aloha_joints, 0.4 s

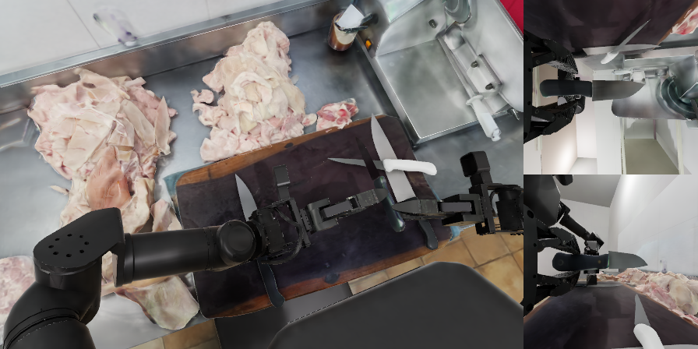R joints 35 -43 -25 -102 -79 71 64, 220 -244 158, 31 95 1, 5 0 -100, 33. L joints -67 23 -119 -104 142 -9 -27, 255 -237 158, 0 -100 0, -6 0 100, 56. Camera 169 56 807, 31 -10 -95, -31 -95 0
[-1.176, 0.404, -2.077, -1.815, 2.481, -0.149, -0.477, 0.59, 0.614, -0.757, -0.435, -1.778, -1.385, 1.244, 1.115, 0.35]

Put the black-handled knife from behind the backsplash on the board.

[-1.176, 0.392, -2.075, -1.797, 2.486, -0.137, -0.478, 0.17, 0.634, -0.789, -0.416, -1.773, -1.418, 1.206, 1.108, 0.00]
